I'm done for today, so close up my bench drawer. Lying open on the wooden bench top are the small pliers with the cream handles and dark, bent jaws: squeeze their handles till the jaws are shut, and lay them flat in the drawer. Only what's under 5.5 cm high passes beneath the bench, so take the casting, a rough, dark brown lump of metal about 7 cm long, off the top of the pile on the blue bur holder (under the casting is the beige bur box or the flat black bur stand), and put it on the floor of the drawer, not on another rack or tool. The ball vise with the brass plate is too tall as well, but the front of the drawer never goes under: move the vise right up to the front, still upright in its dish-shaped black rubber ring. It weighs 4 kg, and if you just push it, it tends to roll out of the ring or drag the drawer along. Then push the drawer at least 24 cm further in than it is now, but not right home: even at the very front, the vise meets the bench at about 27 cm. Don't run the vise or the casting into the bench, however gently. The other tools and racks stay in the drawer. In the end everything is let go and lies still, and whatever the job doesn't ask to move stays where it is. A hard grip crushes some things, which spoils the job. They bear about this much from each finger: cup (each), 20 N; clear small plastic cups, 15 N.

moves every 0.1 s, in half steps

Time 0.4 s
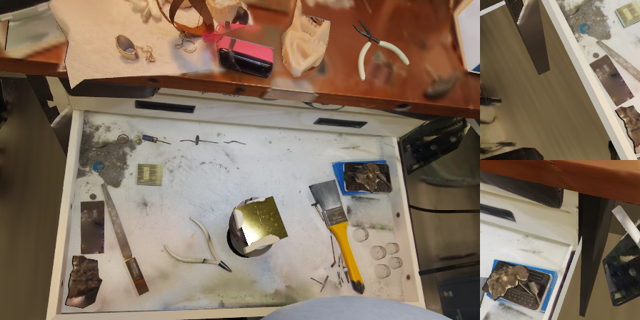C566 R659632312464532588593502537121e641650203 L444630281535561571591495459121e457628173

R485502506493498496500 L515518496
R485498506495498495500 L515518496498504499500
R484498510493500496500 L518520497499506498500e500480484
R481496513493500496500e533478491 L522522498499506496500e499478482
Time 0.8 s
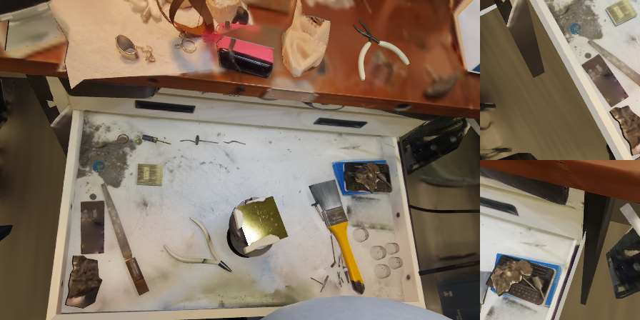C566 R656632314465537586593502536121e645648202 L448633280539561570590494456121e457624170

R479492516493498496500e539476490 L524526496497506497500
R478498512490498494500 L524524498498508499500
R486498508495498495500 L518516499
R486496510495498495500 L517514502501506498500
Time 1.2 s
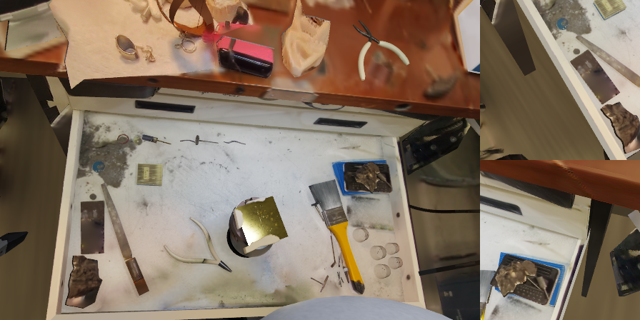C566 R653632316466542584593502537121e651644201 L451637280542561567587492452121e458624169

R483496513493500496500e530480502 L521516501501506498500e505498495
R479492514493500496500e536474503 L520520499499506498500e505496495
R478496512491498496500 L524524496499508498500
R479496514490498494500 L524522498499508498500
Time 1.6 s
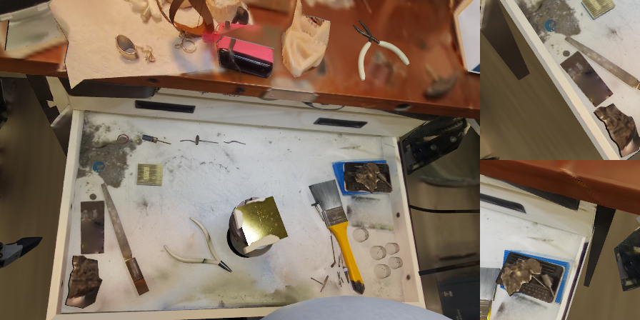C566 R650631319467548581593503536121e656641203 L456641280546561565585491448121e459624169

R484494510495500495500 L516514500
R486492510497500497500 L515514500499504498500
R482494511493500498500e533472506 L521518501501506496500
R481494513493498496500e541464507 L523520500501506496500e501496496
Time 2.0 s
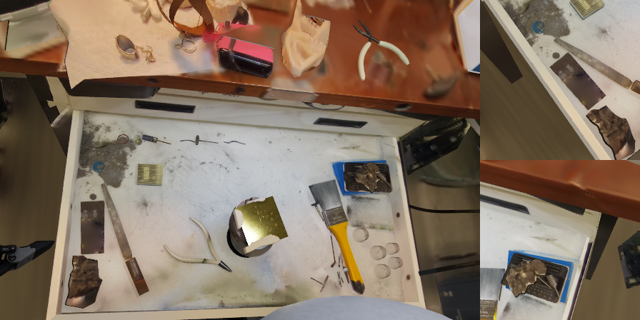C566 R647629321468552580594503535121e661637205 L459644280549560563583490445121e460625169

R479496514492498494500 L523520500501506498500e498494494
R481496513492500494500 L522524496498508499500
R486496508495498495500 L516516498498506499500
R486494510495498495500 L516516498499506498500
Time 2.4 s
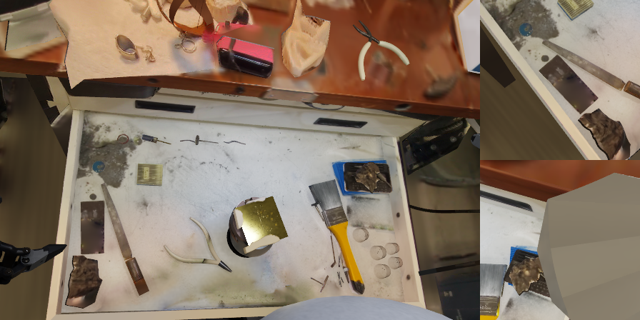C566 R644629323470556577594502535121e667632208 L463648279553560561580489441121e459625169

R483494513493500498500e533462516 L520518499501508498500
R481494513493500496500e538454517 L523520500501508496500e489488497
R483498513490500494500 L522520498499508496500
R481498513490498494500 L523524494498508499500
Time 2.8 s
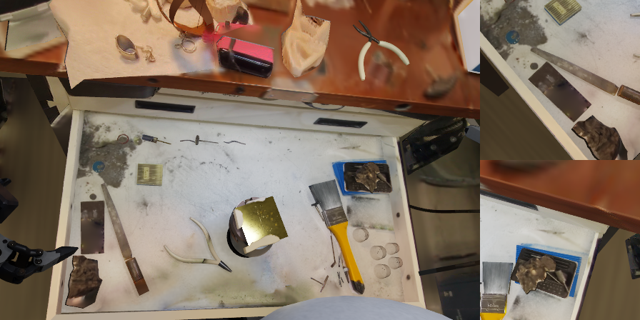C566 R640628326471561573594503535121e672625212 L467651280557558558576489436121e457622168

R489496511495498495500 L517518495498506499500
R489494511495500497500 L517518495497508497500
R485494512493500498500 L520518497499510496500e467468501
R483494513492500494500e530444525 L523524494498510499500
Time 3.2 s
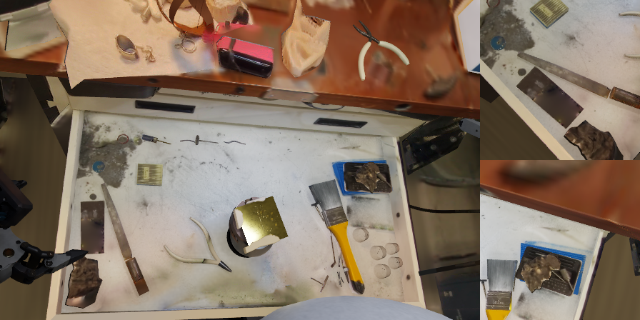C566 R637627328472565570594503534121e676619216 L471654279561557555572487432121e452618168

R483494515492500494500e530436525 L525524493498510499500
R483494515492500494500 L526520497499510496500e471476508
R492496510495500495500 L515516496498506499500e471472506
R490494511495500495500 L515516494498508499500
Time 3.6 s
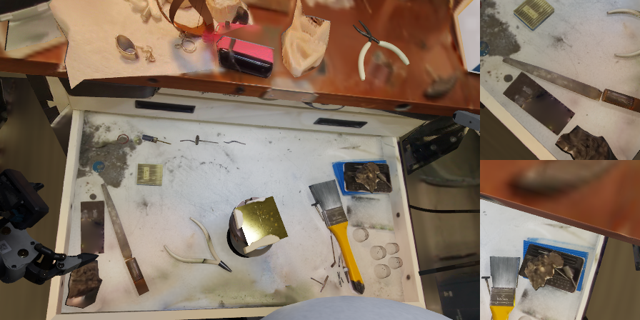C566 R634627330474570567594502534121e681606221 L475658279565556551568486428121e448614170

R483494515493500496500 L521518494499510498500
R484492517492500494500 L524520498499512496500e474488517
R488492518490500492500 L524518498499512496500e466480520
R499494513491502490500e489306513 L517518495498510499500
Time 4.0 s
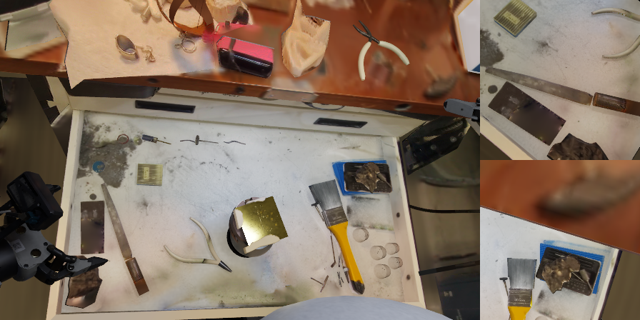C566 R629624333473573563594505534121e683581225 L479661278570555546562485423121e443612173

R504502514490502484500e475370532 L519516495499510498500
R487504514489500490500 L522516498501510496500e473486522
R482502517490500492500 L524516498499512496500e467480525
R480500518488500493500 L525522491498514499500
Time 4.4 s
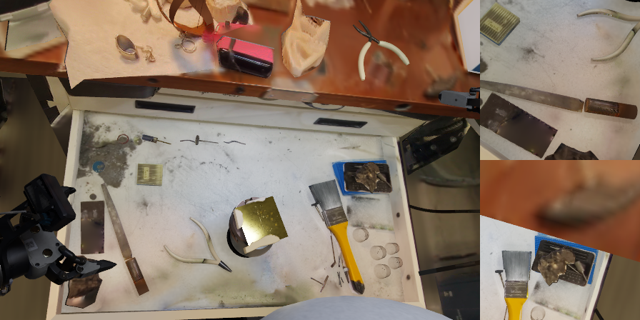C566 R626624336477579558594503533121e679562231 L483664278575553540556483418121e439610177

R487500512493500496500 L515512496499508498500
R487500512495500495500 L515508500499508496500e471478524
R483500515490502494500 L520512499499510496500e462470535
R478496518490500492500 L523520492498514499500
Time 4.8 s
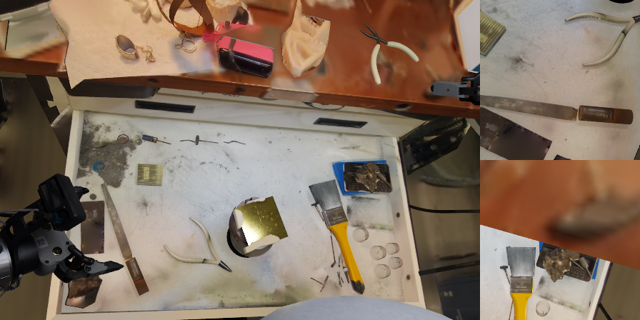C566 R623623338480582553595502533121e674555238 L487666278578552535550482415121e434607182

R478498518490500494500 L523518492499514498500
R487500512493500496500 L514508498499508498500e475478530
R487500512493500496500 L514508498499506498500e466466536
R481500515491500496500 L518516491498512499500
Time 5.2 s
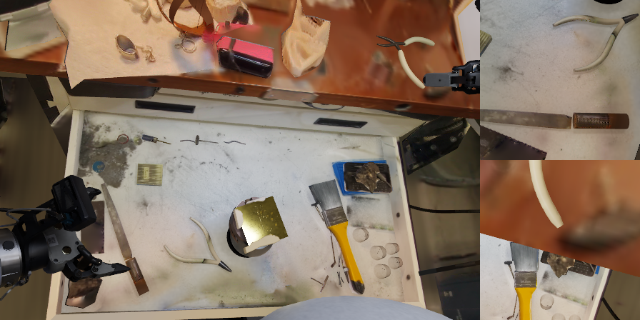C566 R620623341482586548595502532121e669550244 L491668277581550530543482412121e429604188

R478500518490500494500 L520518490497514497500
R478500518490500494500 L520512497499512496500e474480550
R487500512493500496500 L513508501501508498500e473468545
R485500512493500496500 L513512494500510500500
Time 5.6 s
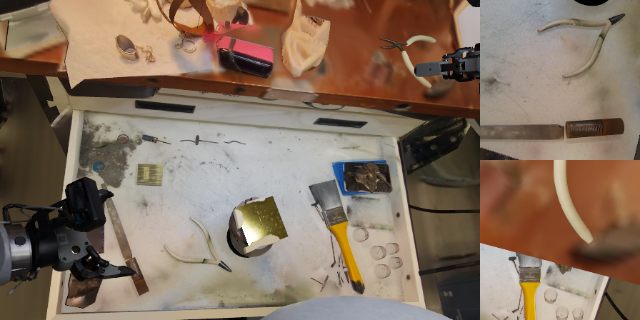C566 R616623344485589542595501532121e662546251 L494670277584548523536481409121e425600197

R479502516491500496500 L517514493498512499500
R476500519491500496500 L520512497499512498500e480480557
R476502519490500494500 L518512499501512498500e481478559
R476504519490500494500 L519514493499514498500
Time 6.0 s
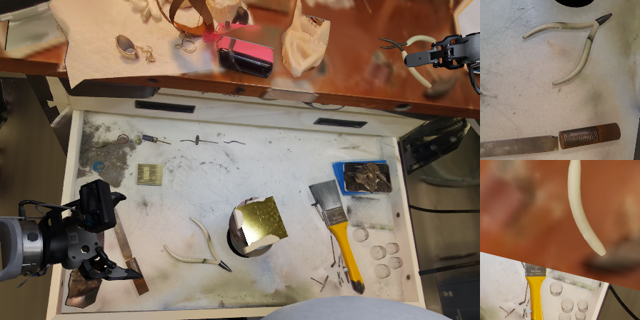C566 R612622347487592536595501531121e656545257 L498672276587547516528480406121e422599205

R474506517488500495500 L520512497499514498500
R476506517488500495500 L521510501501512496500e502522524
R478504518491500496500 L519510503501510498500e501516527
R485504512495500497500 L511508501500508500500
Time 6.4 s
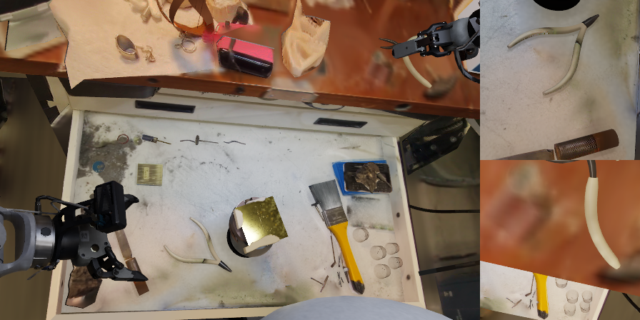C566 R608623350490595530595500530121e648544264 L502674275589545508519479404121e423603210

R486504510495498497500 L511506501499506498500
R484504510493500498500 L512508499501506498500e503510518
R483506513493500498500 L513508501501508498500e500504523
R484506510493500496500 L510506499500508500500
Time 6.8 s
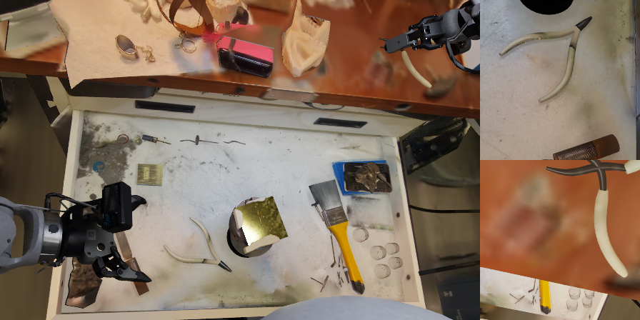C566 R605624352492596525595500530121e644545268 L504676275590544504514479403121e423605212

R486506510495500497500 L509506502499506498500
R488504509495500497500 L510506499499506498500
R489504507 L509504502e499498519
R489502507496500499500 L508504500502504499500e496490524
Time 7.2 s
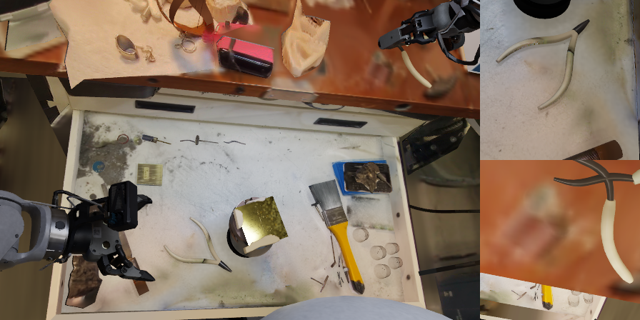C566 R603624353493597522595500530121e640546271 L506677275591543501511479403121e424607214

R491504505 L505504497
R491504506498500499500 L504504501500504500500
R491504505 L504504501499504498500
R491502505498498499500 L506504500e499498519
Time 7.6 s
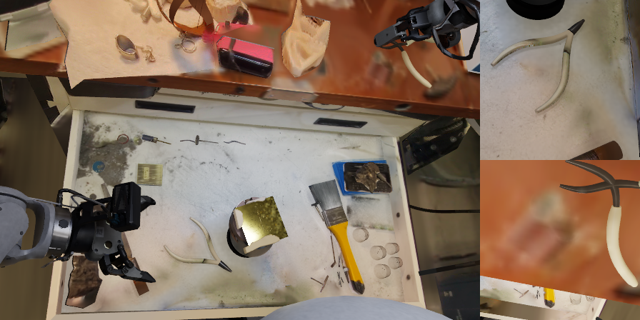C566 R602624354494598520595500530121e637546273 L507677275591542498508479402121e424608217

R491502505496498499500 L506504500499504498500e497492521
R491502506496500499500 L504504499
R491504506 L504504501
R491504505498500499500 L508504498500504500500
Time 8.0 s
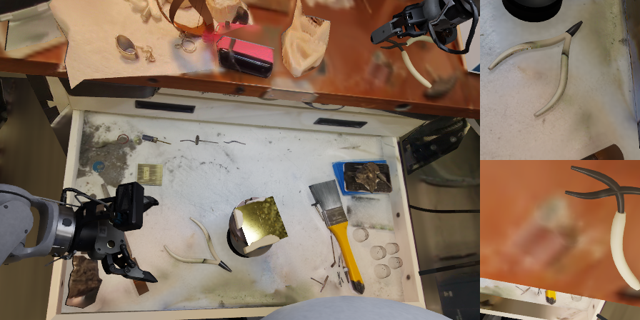C566 R600625355495598518595500530121e635547274 L508678275591541496505479402121e424607219

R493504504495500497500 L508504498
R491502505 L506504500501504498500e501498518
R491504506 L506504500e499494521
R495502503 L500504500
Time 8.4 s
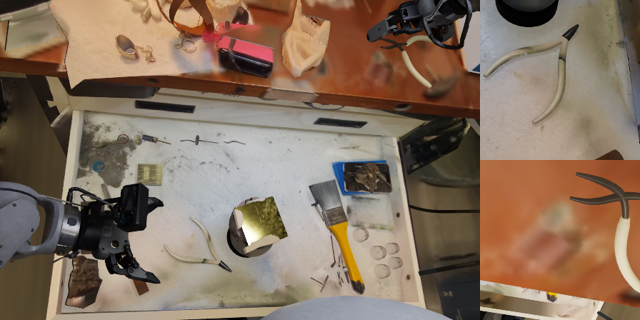C566 R599625356496599516595499530121e632548276 L510678274591540494503479402121e424608222

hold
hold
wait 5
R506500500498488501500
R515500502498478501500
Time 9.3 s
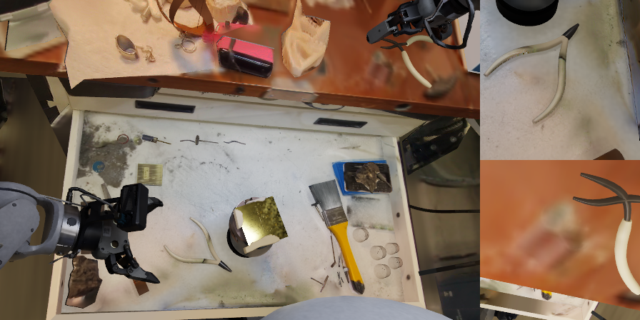C566 R599625356494599515593500536121e633549276 L510679274591540494503479402121e424608222

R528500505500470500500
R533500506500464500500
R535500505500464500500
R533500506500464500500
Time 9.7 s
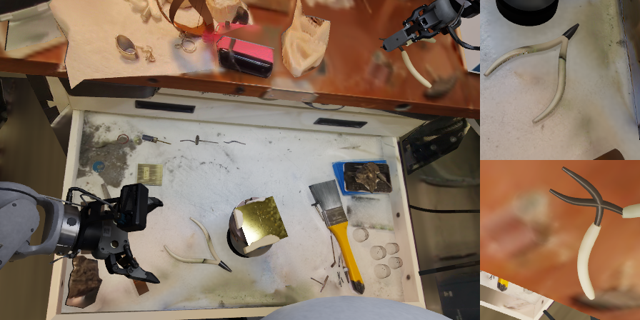C566 R606625357491599513580500560121e635551277 L510679274591540494503479402121e424608222

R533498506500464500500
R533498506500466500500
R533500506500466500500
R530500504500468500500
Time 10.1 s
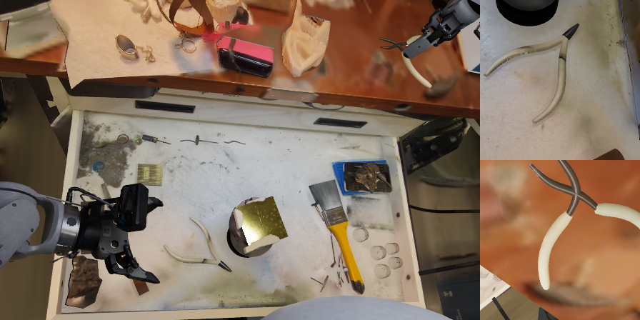C566 R612624358488599510561499580121e637554277 L510679274591540494503479402121e424608222

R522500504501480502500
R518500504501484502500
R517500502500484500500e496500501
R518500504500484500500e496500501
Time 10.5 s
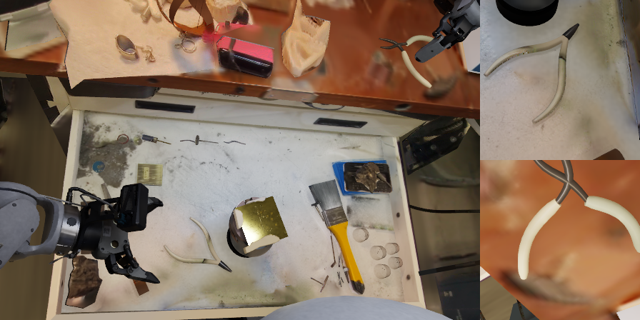C566 R615625359486599508549500587121e638555278 L510679274591540494503479402121e424608222

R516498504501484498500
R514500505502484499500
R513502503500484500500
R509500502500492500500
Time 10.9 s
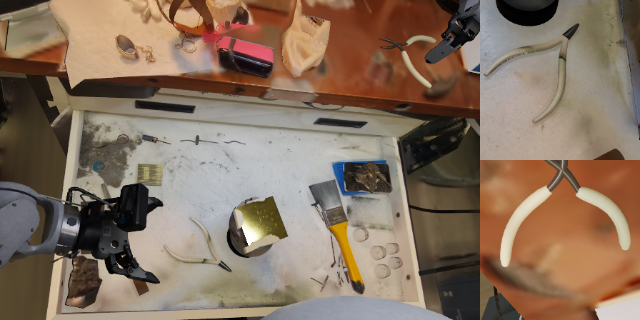C566 R618624359485599507539499592121e637556279 L510679274591540494503479402121e424608222

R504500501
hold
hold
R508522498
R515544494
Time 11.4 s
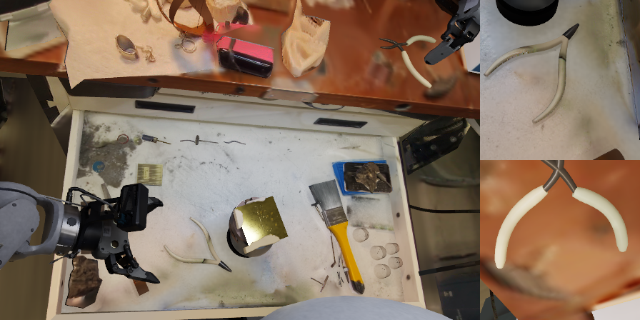C566 R619627360485599507538499593121e638557279 L510679274591540494503479402121e424608222

R520552488
R518548489
R511536493
R505530495e521522501
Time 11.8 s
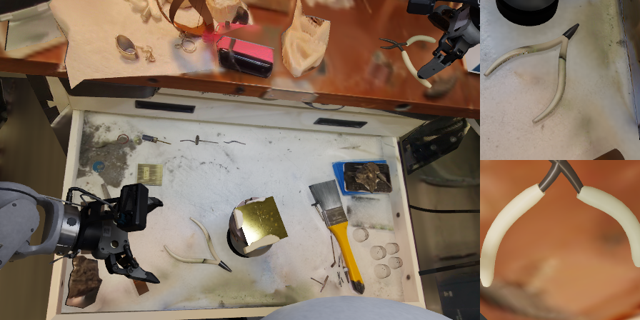C566 R622635358486599507538499592121e641559278 L510679274591540494503479402121e424608222

R503526497e519524501
R499526496
R499514498501502502479
R499504498500502500479
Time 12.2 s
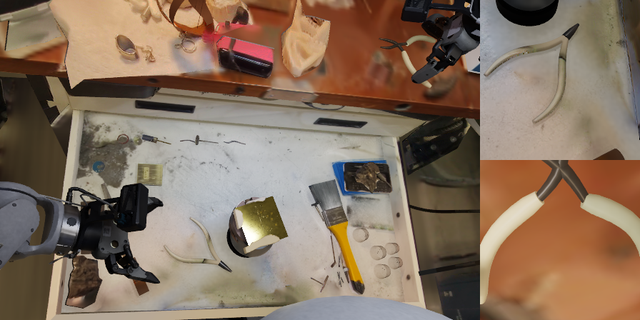C566 R622638358485599507539499592108e644562278 L510679274591540494503479402121e424608222

R500498500500502500460
R500498500500500500467
R504502499499500498469e506512500
R504504499498500499475e509514502
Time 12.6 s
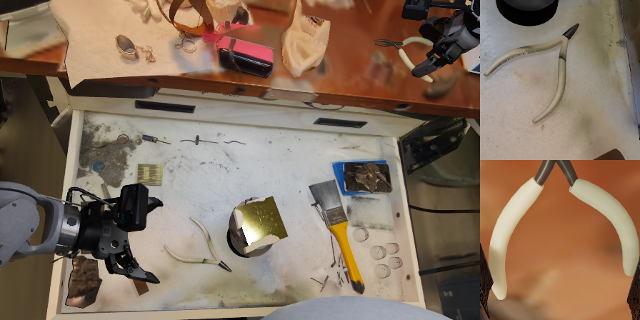C566 R622637358486599507539499592086e644562278 L510679274591540494503479402121e424608222

R501498498498500501475
R502490499500500500475
R502468485
R503446472
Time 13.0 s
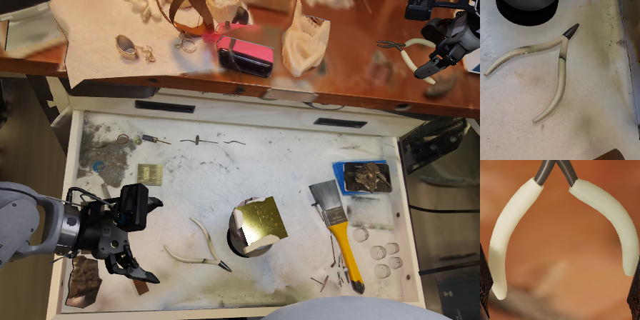C566 R622635356485599506539500592086e646561277 L510679274591540494503479402121e424608222

R503430458
R504428445
R502450454
R502472470
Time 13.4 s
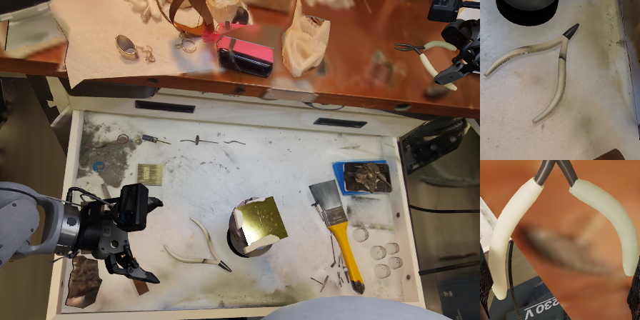C566 R622625347485599507539500592086e653555269 L510679274591540494503479402121e424608222

R503486479
R504488482
R503488487
R503490489e503486487
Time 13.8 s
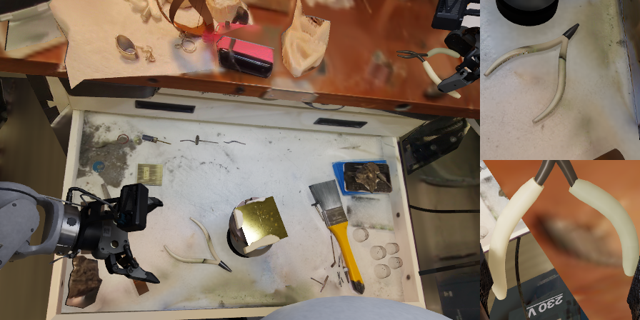C566 R622624343485599506539500592086e655553266 L510679274591540494503479402121e424608222

R501490489e501484487
R501488489
R498488492
R499490498
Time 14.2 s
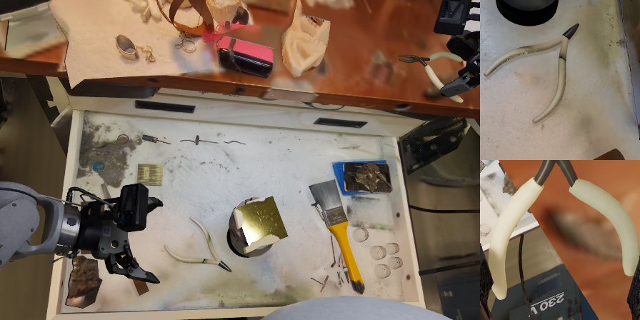C566 R622624341485599506539500592086e655551264 L510679274591540494503479402121e424608222

R500492500
R501494502
R501492502
R501492502
R501492502
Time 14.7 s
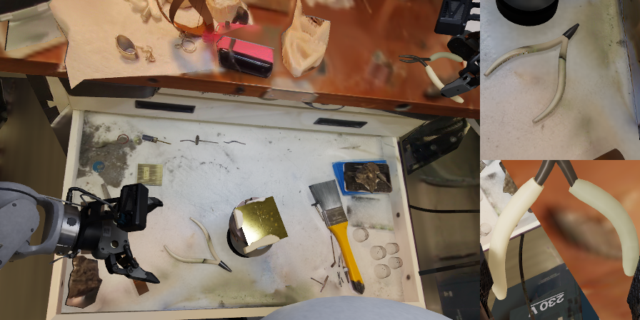C566 R622623341485599507539500592086e656551264 L510679274591540494503479402121e424608222

R501494502
hold
hold
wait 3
R489502482500510500490
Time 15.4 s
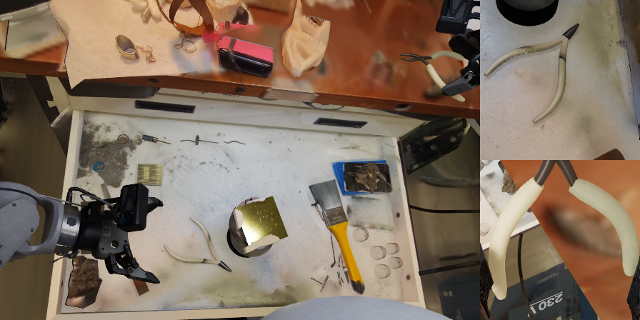C566 R622623340486599507541499591086e656551263 L510679274591540494503479402121e424608222

R480504464500520500490
R468506444500526500490
R464506437500532500490
R473502455499518502490
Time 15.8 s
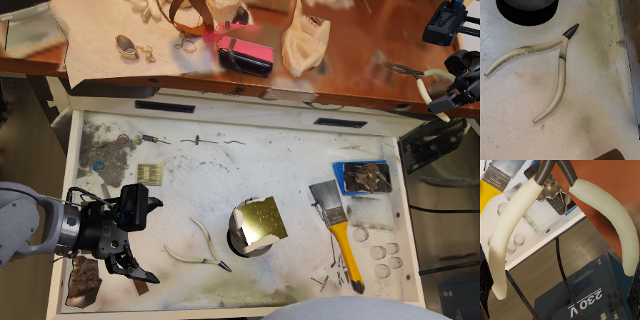C566 R616624331488599510558499582086e660549257 L510679274591540494503479402121e424608222

R475502455501518502490e503476472
R471504446500530500490e503474466
R478502456499518498490
R474502457500518500490
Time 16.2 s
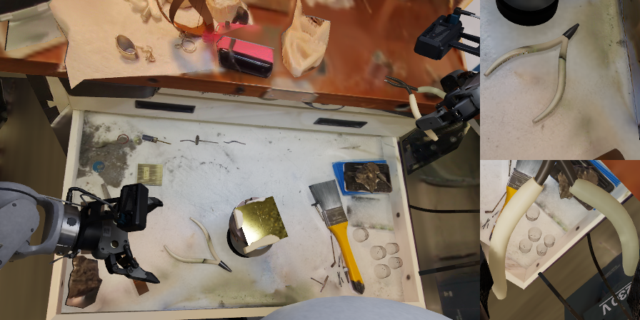C566 R611625322489599512571499570086e661545252 L510679274591540494503479402121e424608222

R469506446500528500490
R475504455500518500490
R476508457500520500490
R467514447500530500490
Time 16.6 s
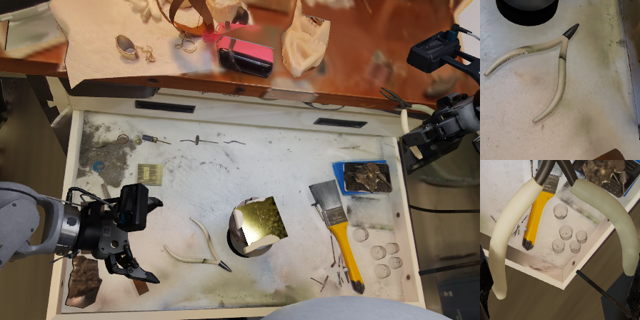C566 R605626312492599514584500555086e661544249 L510679274591540494503479402121e424608222

R475510459500516500490
R476516463500516500490
R468528457500530500490
R476522463499518498490
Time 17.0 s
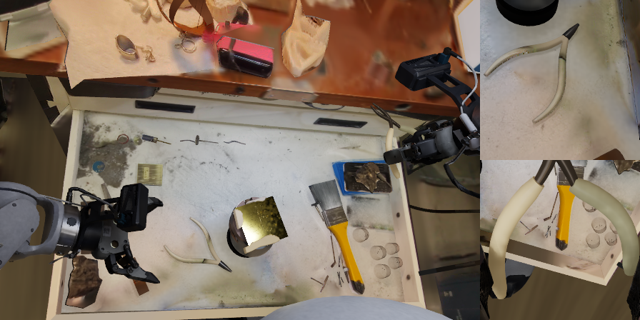C566 R600630305494599515592500540086e661543248 L510679274591540494503479402121e424608222

R478532471499516498490
R471548470500526500490
R478542471498514499490
R480546479498512499490
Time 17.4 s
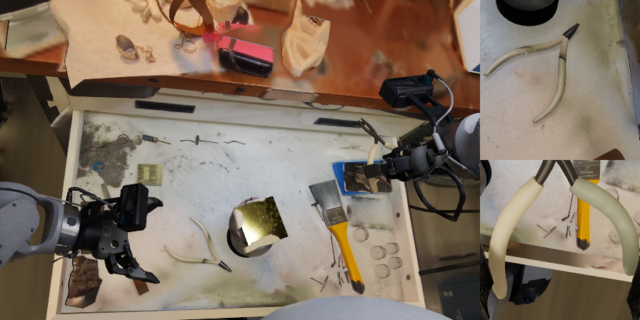C566 R595637301497599517597499526086e659544253 L510679274591540494503479402121e424608222

R477560485500520500490
R483550482496512501490e477500529
R484546486496508501490e470492527
R489544497501512498490
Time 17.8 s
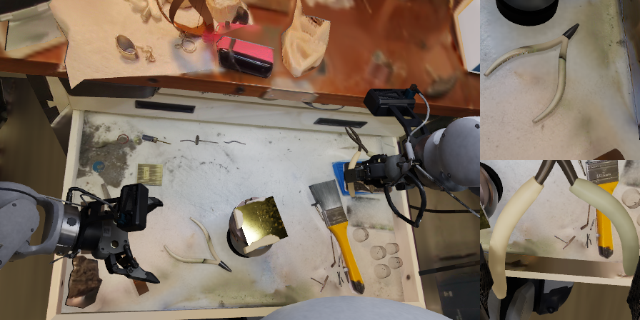C566 R591646299497598517599500515086e655545259 L510679274591540494503479402121e424608222

R489548490497510497490
R491532490498506499490
R492526494498506501490e471484514
R490524494498506501490e463476510
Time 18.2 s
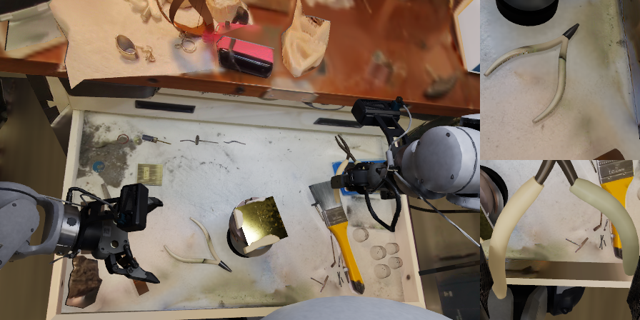C566 R589653298498599515600501509086e652547263 L510679274591540494503479402121e424608222

R500520500
R498518501501504498490
R497518497e471482508
R495516495500502500490e462472504
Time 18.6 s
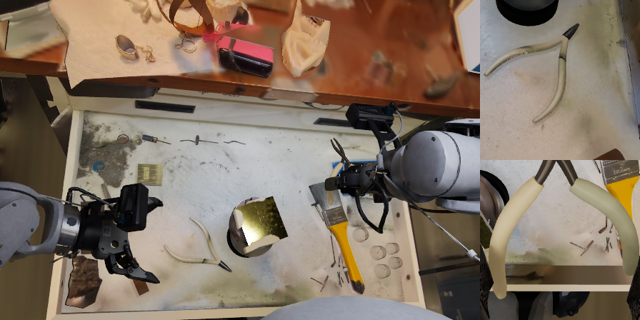C566 R587656297499599516600500506086e647545265 L510679274591540494503479402121e424608222

R501512502501502498490
R499512498499504498490
R498510499e468480503
R498506499e470478498
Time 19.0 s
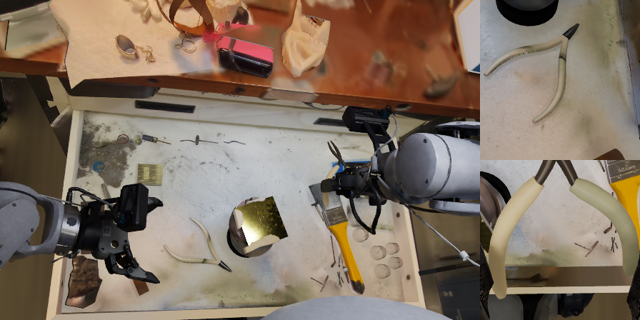C566 R587658297499599515600500504086e642542266 L510679274591540494503479402121e424608222

R505500505
hold
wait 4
R501528489
R502554477
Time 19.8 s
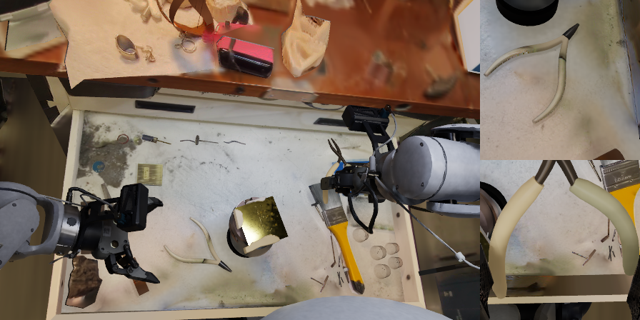C566 R587661298500598518600500504086e640542268 L510679274591540494503479402121e424608222

R503572458
R501574458e471530537
R500552469e470514527
R504550470
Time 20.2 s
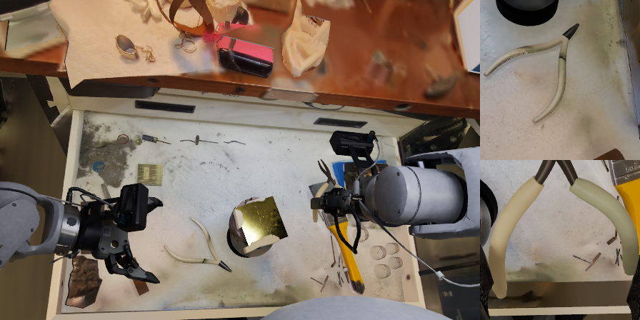C566 R587673292500599517600500504086e636548274 L510679274591540494503479402121e424608222

R502560468
R503552466
R501552466
R500562469
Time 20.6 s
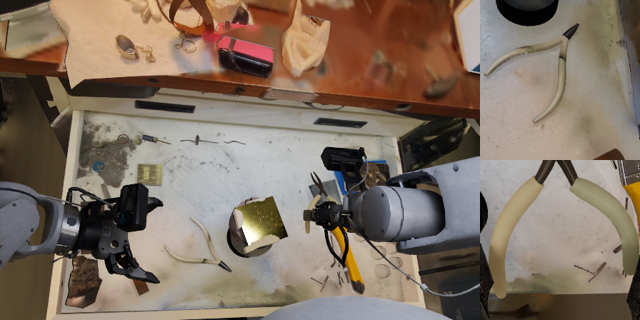C566 R587683288500598517600500504086e634555279 L510679274591540494503479402121e424608222

R502552470
R502552470
R500560471
R502550470
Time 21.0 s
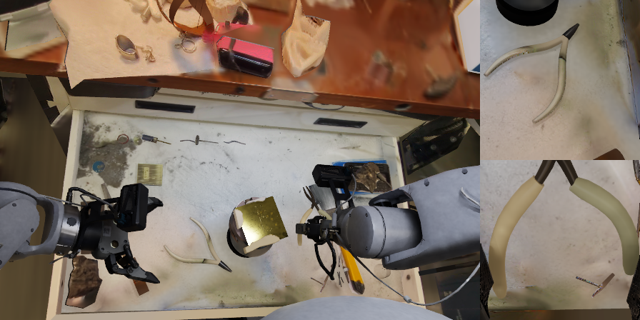C566 R588694283500599517600499504086e631565284 L510679274591540494503479402121e424608222

R502550470
R501554475
R502552470
R502542477
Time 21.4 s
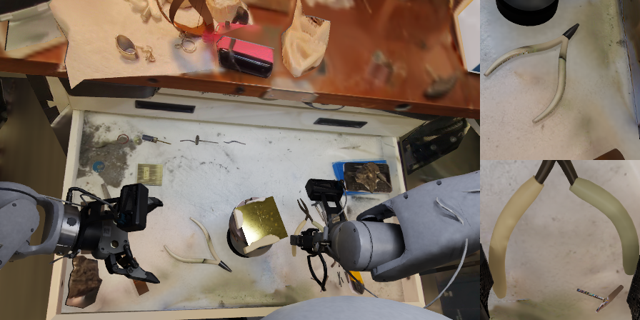C566 R588703279500599516600499504086e629574287 L510679274591540494503479402121e424608222

R499536482
R500532484
R500526485
R501522487
